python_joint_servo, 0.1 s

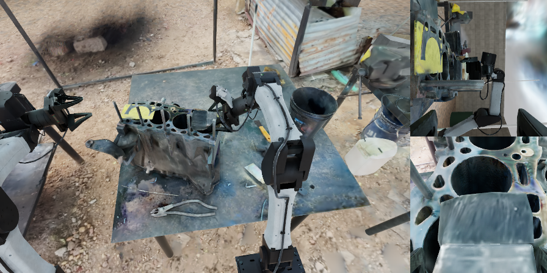R joints -1 120 126 -84 -55 -75, 426 -183 263, 14 82 -56, 99 -17 0, 87. L joints 11 110 89 20 86 -89, 473 231 326, 26 -96 0, 0 0 100, 64. Camera -90 -86 799, 63 -9 -77, -14 -99 0
right.servo_j([-0.024, 2.086, 2.197, -1.470, -0.964, -1.313])
right.gripper.move(0.087)
left.servo_j([0.186, 1.928, 1.553, 0.356, 1.493, -1.553])
left.gripper.move(0.064)

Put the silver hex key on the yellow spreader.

right.servo_j([-0.043, 2.030, 2.214, -1.454, -0.957, -1.259])
right.gripper.move(0.086)
left.gripper.move(0.065)
